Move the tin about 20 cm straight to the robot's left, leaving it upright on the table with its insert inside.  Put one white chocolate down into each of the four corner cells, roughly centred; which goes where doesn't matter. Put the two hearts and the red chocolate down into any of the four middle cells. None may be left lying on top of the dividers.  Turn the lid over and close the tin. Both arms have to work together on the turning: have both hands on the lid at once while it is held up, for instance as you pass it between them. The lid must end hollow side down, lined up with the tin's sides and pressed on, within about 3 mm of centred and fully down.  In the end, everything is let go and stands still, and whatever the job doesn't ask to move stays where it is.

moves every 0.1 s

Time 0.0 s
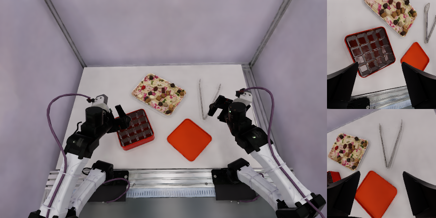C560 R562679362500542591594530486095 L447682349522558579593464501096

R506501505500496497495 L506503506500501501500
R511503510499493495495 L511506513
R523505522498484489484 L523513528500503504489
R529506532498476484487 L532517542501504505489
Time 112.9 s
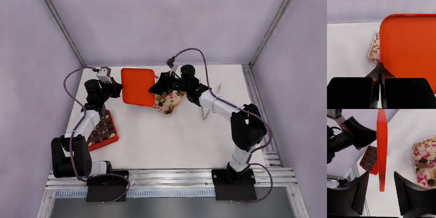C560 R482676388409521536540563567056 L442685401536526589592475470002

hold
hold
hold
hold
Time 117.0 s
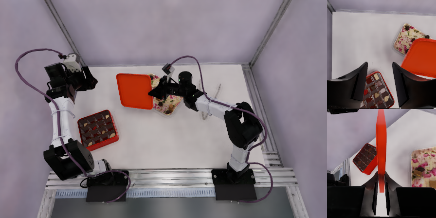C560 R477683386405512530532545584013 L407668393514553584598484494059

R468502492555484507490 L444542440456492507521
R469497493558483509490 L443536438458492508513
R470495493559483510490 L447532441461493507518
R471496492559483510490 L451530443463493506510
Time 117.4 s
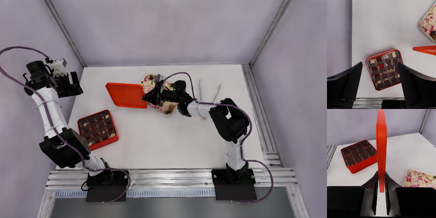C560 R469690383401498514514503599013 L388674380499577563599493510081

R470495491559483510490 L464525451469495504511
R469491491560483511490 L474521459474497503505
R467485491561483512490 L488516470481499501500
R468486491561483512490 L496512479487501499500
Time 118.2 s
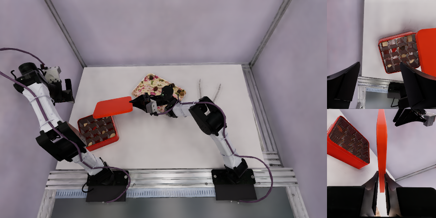C560 R451695376405492469490415551013 L379678370492589544599501515088

R447520476542488505490 L501507493495500498500
R438529469535490503490 L502505495496501498500
R436532467529492502490 L502503497
R437534468526494500490
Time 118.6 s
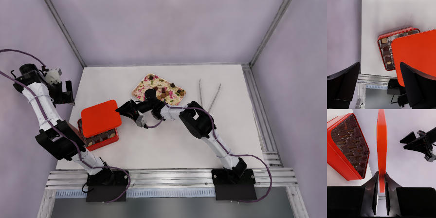C560 R433702365411499454492402516013 L379680368494591540599500514088

R451528479520497499490
R463520491516500499490
R480512501510502498490
R490506507506503498490
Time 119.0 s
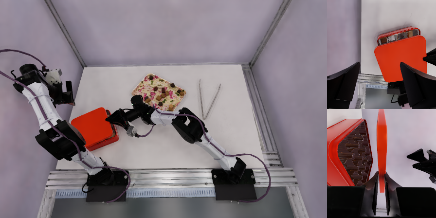C560 R422708357414506450492400501013 L379680368495591540599500514088

R496502509502504498490
R496499508501503499490
R496498508501503499490
R496497508
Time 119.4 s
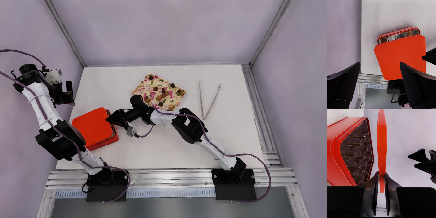C560 R422709358413508451492400499013 L379680368495591540599500514088

R497498507
R498500505
R500503503
R500503502
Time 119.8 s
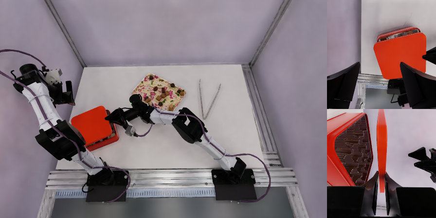C560 R421709359412509453491400499013 L379680368495591540599500514088

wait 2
R501497501
R501497501
R501497500
R501497500
R501497500
R501497500
R500503502501500500490
R500509503502501499490
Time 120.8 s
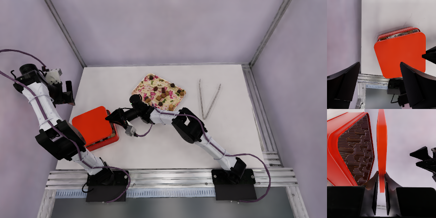C560 R421709360412509453490400499013 L379680368495591540599500514088

R500514504
R501519504502501499490
R501519504
R501519503
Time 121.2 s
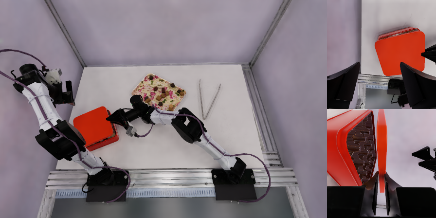C560 R422713361412510453490401497013 L379680368495591540599500514088

R502515503
R501512502
R502511501500501501490
R503511501
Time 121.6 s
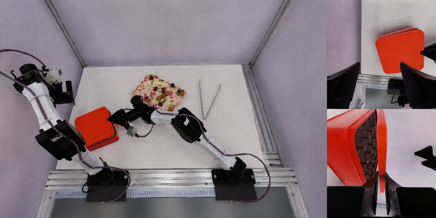C560 R422714361412510454490401497013 L379680368495591540599500514088

R504513501500500502490
R506516501498500502490
R506518500
R506519498496500499490
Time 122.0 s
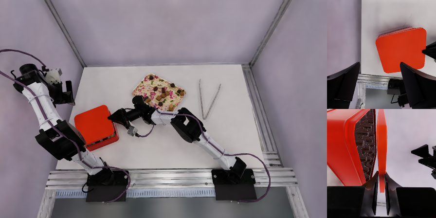C560 R423714363411507455495400495013 L379680368495591540599500514088

R505517495496499497490
R503514494497499497490
R503514494497499497490
R503514494497499497490
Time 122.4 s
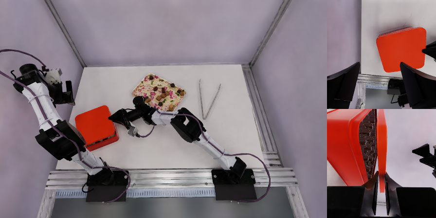C560 R423716363411507455494400495013 L379680368495591540599500514088

R503512494497499497490
R501508496498499498490
R500505496
R500505497
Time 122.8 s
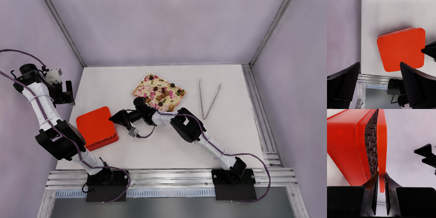C560 R424717363411507455493400496013 L379680368495591540599500514088

R500505497
R500505497
R500504497
R500504499
R500503500
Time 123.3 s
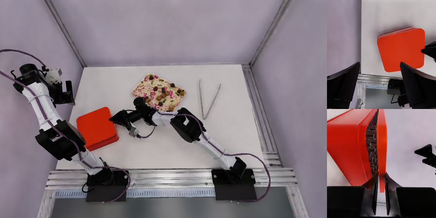C560 R424718362411508454493400497013 L379680368495591540599500514088

R500503500
hold
R500498501
R500497501
R500497501
R499497500
R499497501
R500497501
R499499500500500501490
R498500499
R498500499
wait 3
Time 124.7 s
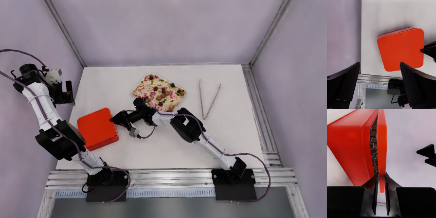C560 R424719362411508454492400498013 L379680368495591540599500514088

hold
hold
R499499501
R499498501
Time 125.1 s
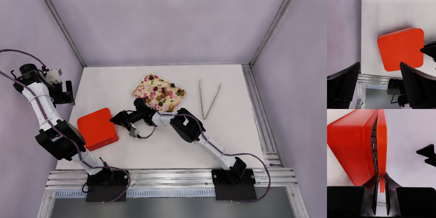C560 R424719362411508454492400498013 L379680368495591540599500514088

R499498501
R499498501
R499498501
R499498501
R499498501
R498499500500499500490
R497499499
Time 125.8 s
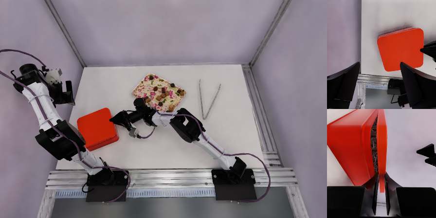C560 R424719362412507454492400498013 L379680368495591540599500514088

R498499499
hold
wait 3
R499498499
hold
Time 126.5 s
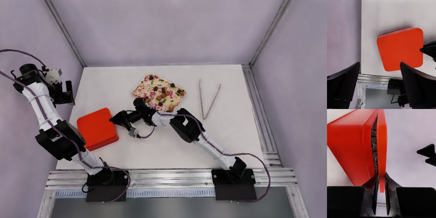C560 R423720362412508454492400499013 L379680368495591540599500514088

hold
R500498499
R500498499
R500498499
R500498499
R500498499
R500498498
R500498496
R500498496
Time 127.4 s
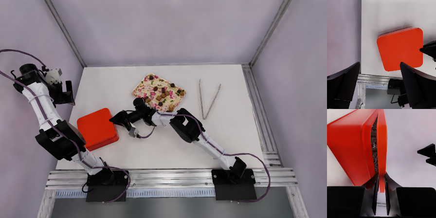C560 R423720362412508454492400499013 L379680368495591540599500514089

R500498496
R501498497
R501498499
R501498499
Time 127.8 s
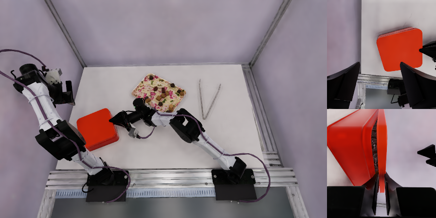C560 R423720362412508454492400499013 L379680368495591540599500514089

R501498499
R501498499
R501498499
R500498499
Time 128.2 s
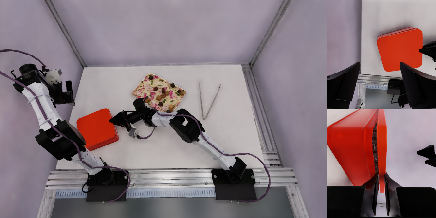C560 R423720362412507454493400498013 L379680368495591540599500514089

R500498499
R500498499
R500498500
R500498499
